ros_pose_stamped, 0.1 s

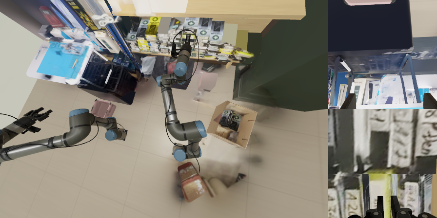R 895 -264 626, 99 0 -12, 12 0 99, 13. L 155 755 577, 83 1 -56, 1 100 3, 87. Camera 244 -306 1184, 17 17 -97, 23 -97 -13
right_pose: {position: {x: 0.8947, y: -0.2638, z: 0.6258}, orientation: {x: 0.529, y: 0.530, z: 0.467, w: 0.469}}
right_gripper: {position: 0.0135}
left_pose: {position: {x: 0.1548, y: 0.7547, z: 0.5771}, orientation: {x: 0.012, y: 0.883, z: 0.010, w: 0.470}}
left_gripper: {position: 0.0871}

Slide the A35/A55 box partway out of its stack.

right_pose: {position: {x: 0.8945, y: -0.2640, z: 0.6259}, orientation: {x: 0.528, y: 0.529, z: 0.469, w: 0.470}}
right_gripper: {position: 0.0039}
